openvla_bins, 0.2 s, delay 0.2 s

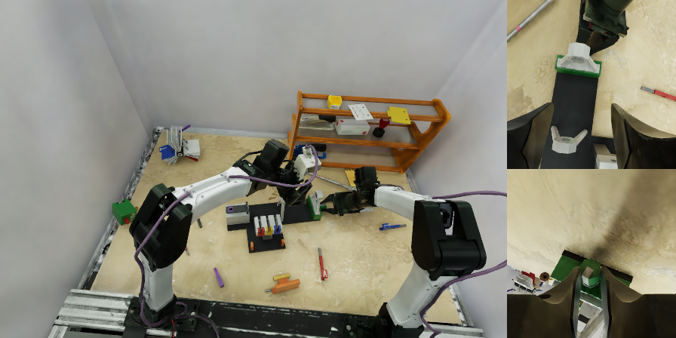R 266 137 905, -31 27 91, 10 96 -25, 21. L 149 74 782, 81 22 54, 24 72 -66, 62. Camera 819, 2 -62 -79

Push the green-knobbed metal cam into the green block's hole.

128 127 127 107 131 126 13 125 133 107 110 109 114 212
